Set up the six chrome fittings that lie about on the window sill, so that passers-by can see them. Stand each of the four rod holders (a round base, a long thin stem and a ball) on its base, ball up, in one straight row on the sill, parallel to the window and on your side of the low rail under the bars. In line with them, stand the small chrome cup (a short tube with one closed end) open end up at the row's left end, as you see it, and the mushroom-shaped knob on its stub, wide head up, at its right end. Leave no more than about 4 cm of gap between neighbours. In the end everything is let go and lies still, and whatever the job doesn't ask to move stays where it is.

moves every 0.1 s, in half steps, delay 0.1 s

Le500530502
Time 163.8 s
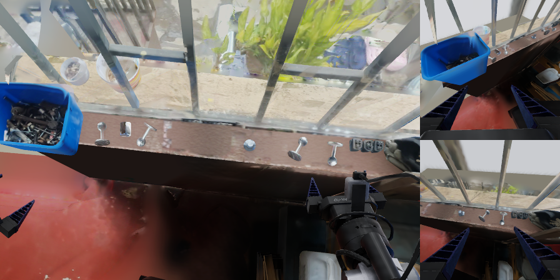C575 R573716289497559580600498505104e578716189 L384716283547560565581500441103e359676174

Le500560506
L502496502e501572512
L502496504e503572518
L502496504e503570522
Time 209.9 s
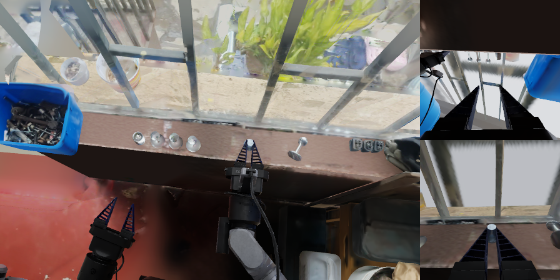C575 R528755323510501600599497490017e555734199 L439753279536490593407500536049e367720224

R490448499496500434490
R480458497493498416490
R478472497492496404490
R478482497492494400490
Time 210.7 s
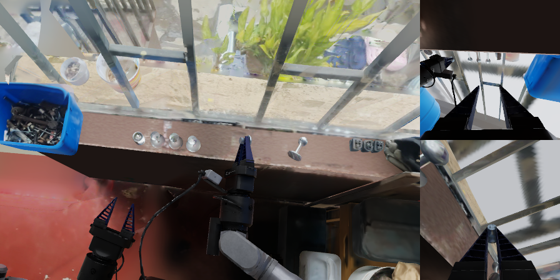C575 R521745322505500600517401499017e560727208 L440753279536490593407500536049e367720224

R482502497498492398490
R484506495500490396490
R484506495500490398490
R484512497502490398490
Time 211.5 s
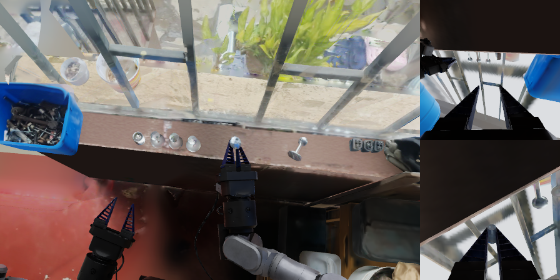C575 R514749320489499599404474489017e565720216 L440753279536490593407500536049e367720224

R494536498505490446490
R498534498504494470490
R502530500503498486490
R500518498
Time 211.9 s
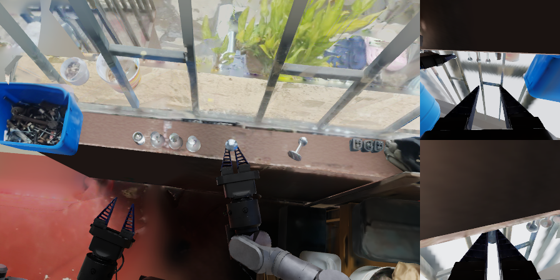C575 R512755320484499599401500484017e565719218 L440753279536490593407500536049e367720224

R504508498
hold
hold
R502506498
R502510498
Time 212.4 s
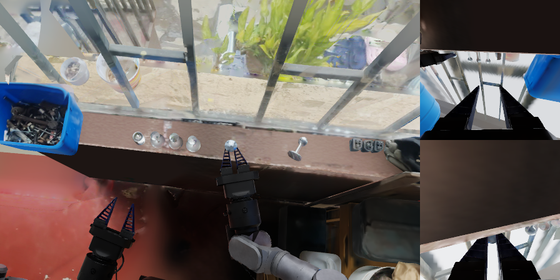C575 R513756320484499599401500484017e564720218 L440753279536490593407500536049e367720224

R500514498
R500514498
R500514498
R502514500
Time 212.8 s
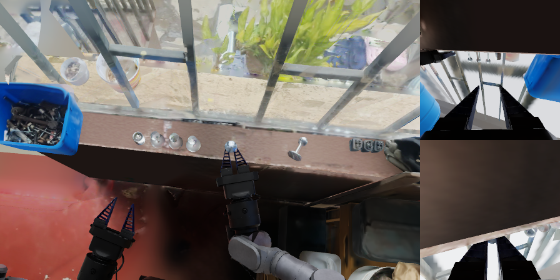C575 R513758320484499599401500484017e563721218 L440753279536490593407500536049e367720224

R500514500
R502514498
R500514498
R500516498
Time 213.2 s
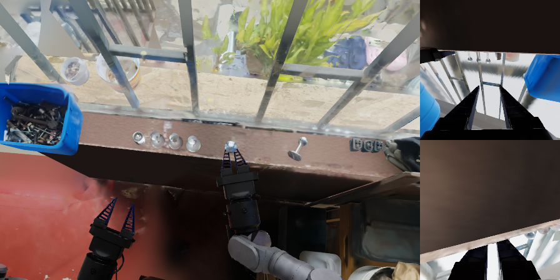C575 R513759321484498599401500484017e562721218 L440753279536490593407500536049e367720224

R500500500500500500490
hold
hold
hold
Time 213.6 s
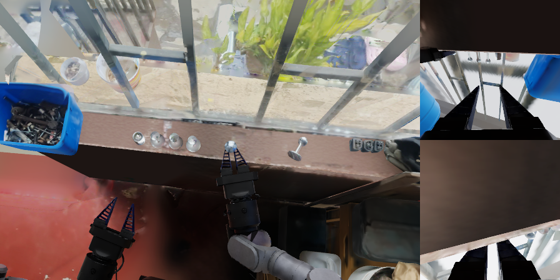C575 R513759320484498599401500484017e561722218 L440753279536490593407500536049e367720224

R500502500500500500519
R500502500500500500519
R500502500500500500516
hold
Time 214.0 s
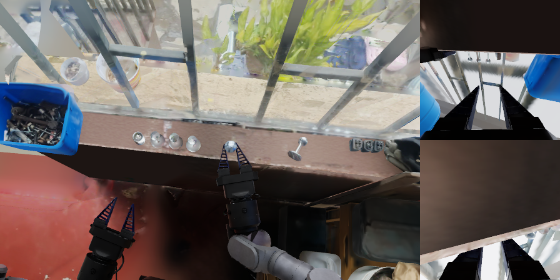C575 R513759321484498599401500484035e561722218 L440753279536490593407500536049e367720224

hold
hold
R501500488
R505500476
R509498449
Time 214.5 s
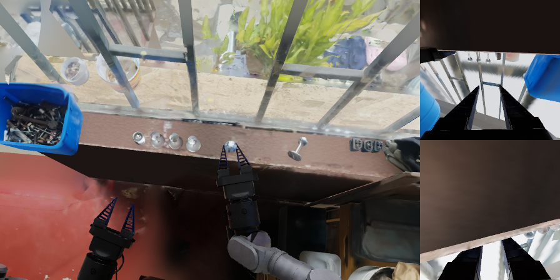C575 R513760318484498599401500484035e563721216 L440753279536490593407500536049e367720224

R510494433
R514472437492498506500
R517444453487494513500
R537422476475490524500
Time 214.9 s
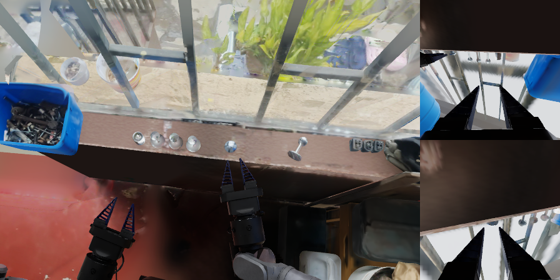C575 R517755307483503598402496483035e573714210 L440753279536490593407500536049e367720224

R551416489466488530500
R564416502464490532496
R562430506460490533500
R567442510456492533494
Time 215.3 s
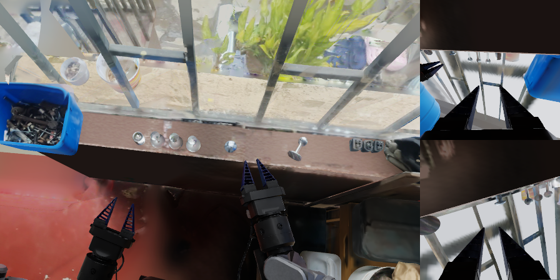C575 R532742306471530591408463483031e589687202 L440753279536490593407500536049e367720224

R567448512456494531500
R569458512454498529500
R575466511452502527500
R575474511451506525495
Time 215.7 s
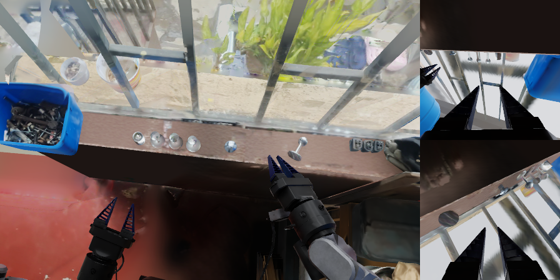C575 R543737306462551577419442498029e592668199 L440753279536490593407500536049e367720224

R575484511449508521495
R577496511447508519500
R581504515447510517500
R573524516449514513500
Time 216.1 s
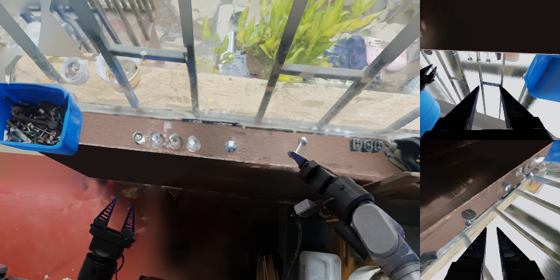C575 R557737307455571554430434528025e589658206 L440753279536490593407500536049e367720224

R567534518452514509500
R545546515466510506500
R531548518478510503500e483550551
R511544509486506503500e492546529
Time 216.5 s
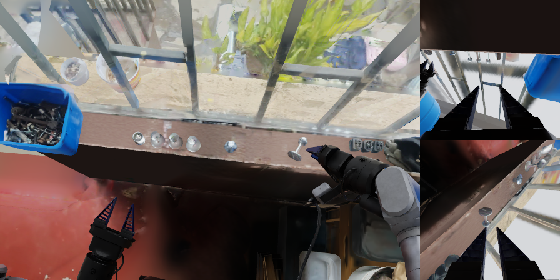C575 R567748310455581536437442551025e584662219 L440753279536490593407500536049e367720224

R501526512
R500510506
hold
R498496502
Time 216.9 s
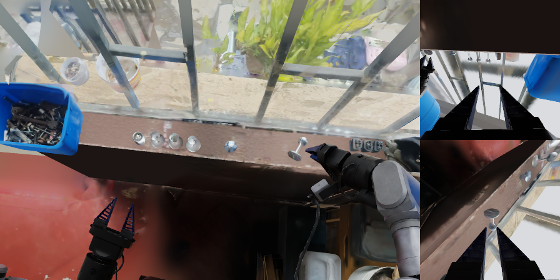C575 R567750310454581536438442552024e583666222 L440753279536490593407500536049e367720224

hold
hold
hold
hold
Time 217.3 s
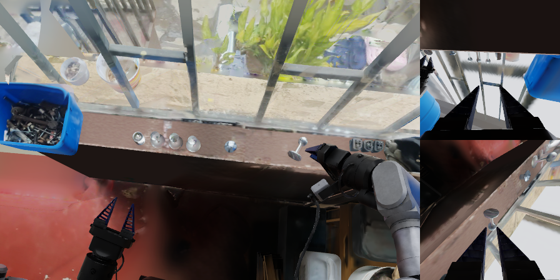C575 R567750311454581536438442552024e583667223 L440753279536490593407500536049e367720224

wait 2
R491516509
R481534513
R473546514498502500500
R477544515
R485534511
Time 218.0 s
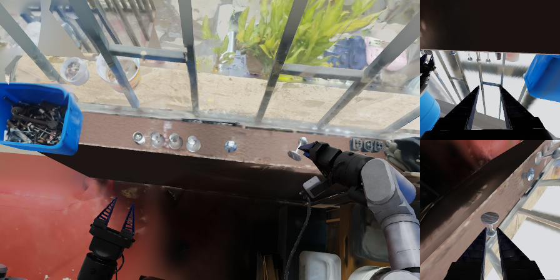C575 R562757314455581537438442552025e581670225 L440753279536490593407500536049e367720224

R492526504
R498514502500502500475e502516498
R498508500500500500475e502514496
R498502500500500500488
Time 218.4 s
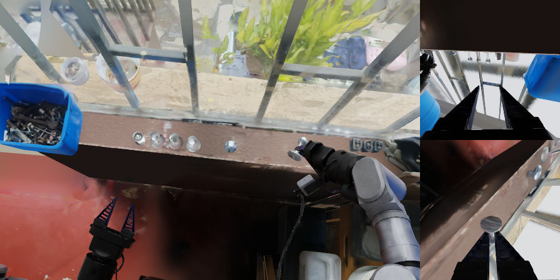C575 R561760315455581537438442553009e580673227 L440753279536490593407500536049e367720224

R500502498500500500492
R500502500500500500492
R500502498500500500492
hold
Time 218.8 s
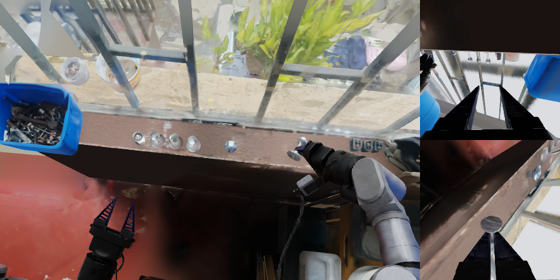C575 R561760315455581537438442553009e581673226 L440753279536490593407500536049e367720224

hold
hold
hold
R500486500
R498470500
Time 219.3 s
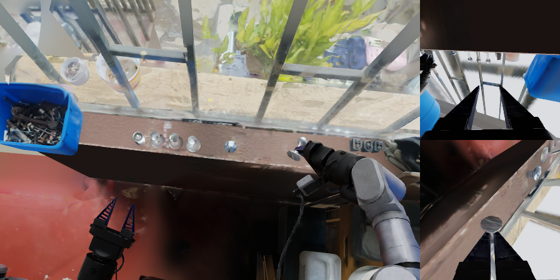C575 R561759315455581537438442553009e582672225 L440753279536490593407500536049e367720224

R482438505516494497492
R464418504530490496492
R438428504546486493492
R420444507555484489492
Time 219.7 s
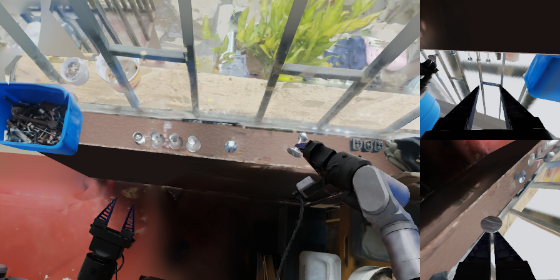C575 R556746317456574551434435537009e585667218 L440753279536490593407500536049e367720224

R412468499555484487492
R412476501557488484492
R412486499557490480492
R412490497557492478492
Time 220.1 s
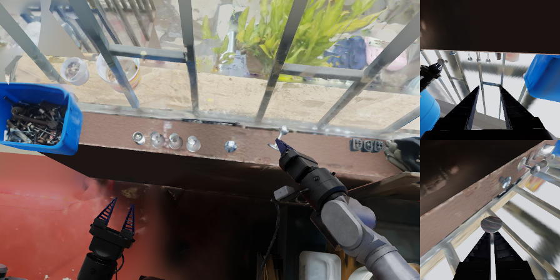C575 R538739319461549578421438499009e588671214 L440753279536490593407500536049e367720224

R410500498555496477492
R412506497553500475492
R414508499552502473492
R418512501552506471492
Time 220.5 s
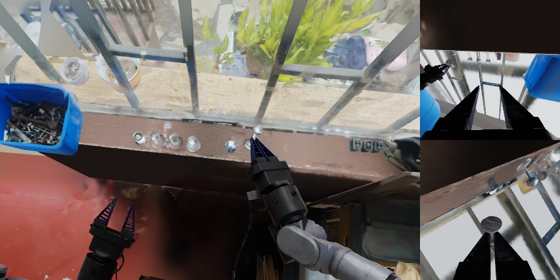C575 R522739319467525591412457480009e582683220 L440753279536490593407500536049e367720224

R422518503552510469492e434630538
R424522503550512469492e417636525
R436534506544518473492
R440540508542520473492
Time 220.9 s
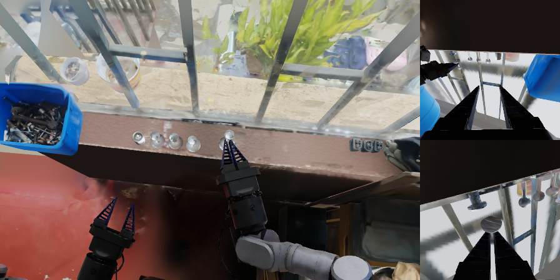C575 R504744320479493598403488479009e565709227 L440753279536490593407500536049e367720224

R458548505531514478492
R476554503519510485492
R496542504509506491492
R496530502504502496492
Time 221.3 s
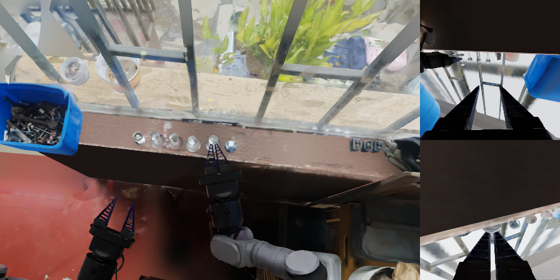C575 R499752320484483597401499483009e551721228 L440753279536490593407500536049e367720224

R502512502e489516489
Re497510490
hold
hold
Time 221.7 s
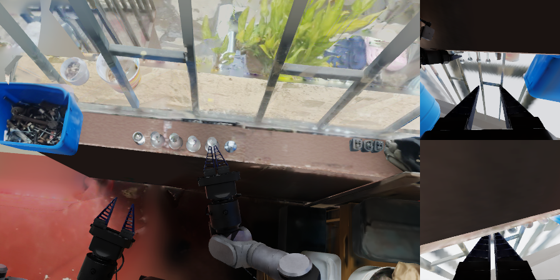C575 R499754320484483597401499484009e549724226 L440753279536490593407500536049e367720224

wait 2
R502504502
R502508502
R498512500
R496512498
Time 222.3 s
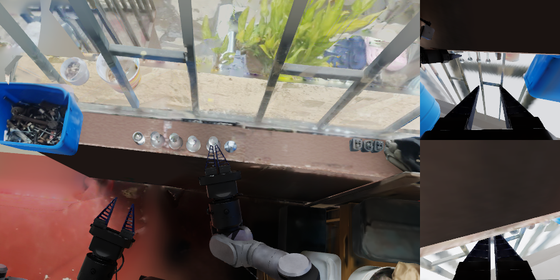C575 R500755320484483597401500484009e548724226 L440753279536490593407500536049e367720224

R496508498
R498508498
R496510498
R496514498
